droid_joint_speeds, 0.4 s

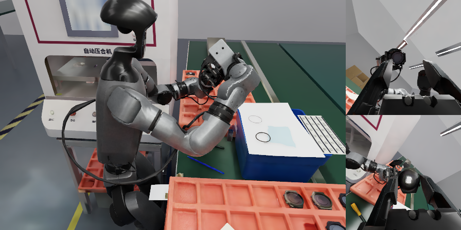R joints -67 -30 7 1 21 12 68, 307 36 341, 5 99 -10, 76 2 65, 44. L joints -46 21 17 29 -92 74 -59, 308 92 311, 12 -52 85, -49 71 51, 62. Camera 33 -637 606, 14 82 -55, 99 -16 0

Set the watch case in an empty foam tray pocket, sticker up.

[0.13, -0.11, -0.11, -0.25, 0.14, 0.26, -0.01, 0.65, 0.14, 0.02, -0.08, -0.23, 0.13, -0.02, -0.07, 0.22]
